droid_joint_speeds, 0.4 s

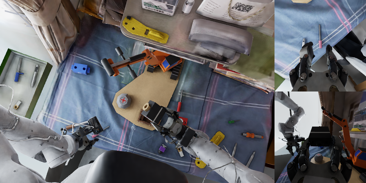R joints -43 -49 -14 -74 -52 -8 -83, 305 -49 218, 24 80 55, 95 -30 2, 68. L joints 5 -35 66 -130 16 42 5, 156 196 49, 32 -32 -89, -68 -73 2, 40. Camera 218 8 1192, 16 4 -99, 27 -96 0

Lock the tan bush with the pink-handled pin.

[-0.09, 0.01, 0.14, 0.00, -0.07, -0.05, 0.03, 0.78, 0.07, -0.06, -0.07, 0.00, -0.10, 0.13, -0.08, 0.67]
